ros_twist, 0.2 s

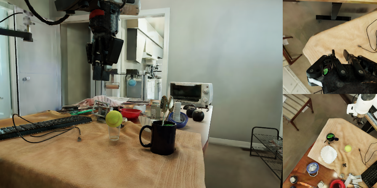R 385 8 248, -7 -2 -100, -5 100 -2, 35. Camera 168 -389 252, 67 74 -10, 74 -67 4

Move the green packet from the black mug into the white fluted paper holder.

twist: {linear: {x: 0.095, y: -0.017, z: -0.030}, angular: {x: -0.03, y: -0.02, z: -0.17}}
gripper: {position: 0.025}
